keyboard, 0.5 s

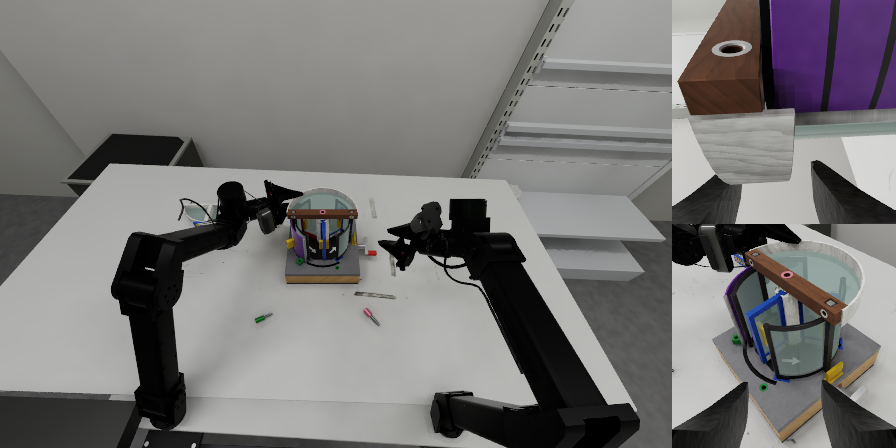R 137 506 385, -73 49 48, 59 9 80, 44. L -92 565 561, 94 2 35, -2 100 1, 41. Camera 739, 3 77 64, 100 -3 0

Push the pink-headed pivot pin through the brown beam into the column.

R> a25 f51 s10 k17 e3 l10 x4 L> a51 r18 s21 k13 q3 l2 z47
